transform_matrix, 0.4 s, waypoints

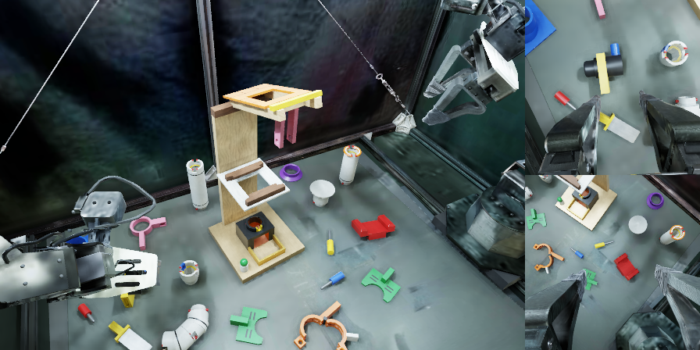R 94 -239 352, 41 41 -81, 70 -71 0, 68. L 162 254 107, 49 -19 -85, -37 -93 0, 40. Camera -225 189 633, 67 -32 -67, -42 -91 1
right matrix: 0.576 0.705 0.414 0.094 0.571 -0.709 0.413 -0.239 0.585 -0.001 -0.811 0.352; gripper: 0.068
left matrix: 0.790 -0.374 0.487 0.162 -0.319 -0.928 -0.195 0.254 0.524 -0.001 -0.852 0.107; gripper: 0.040

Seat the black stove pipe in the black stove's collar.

right matrix: 0.574 0.707 0.413 0.093 0.576 -0.707 0.411 -0.238 0.583 0.002 -0.813 0.351
left matrix: 0.827 -0.308 0.470 0.160 -0.270 -0.951 -0.148 0.272 0.493 -0.005 -0.870 0.058; gripper: 0.039
